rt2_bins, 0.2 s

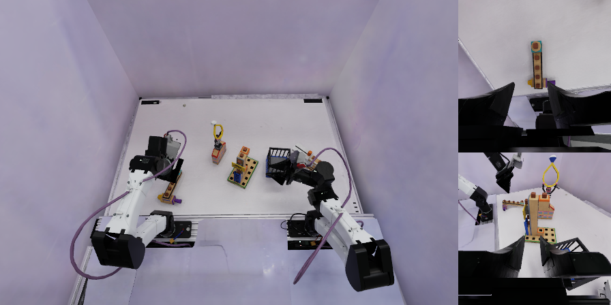R 198 -127 177, 37 93 -1, 93 -37 -2, 35. L 199 310 139, 43 4 -90, -27 -95 -18, 72. Camera -178 27 953, 51 1 -86, 0 -100 -2

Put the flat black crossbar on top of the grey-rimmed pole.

0 128 128 128 128 128 128 144 124 134 126 118 140 138 32
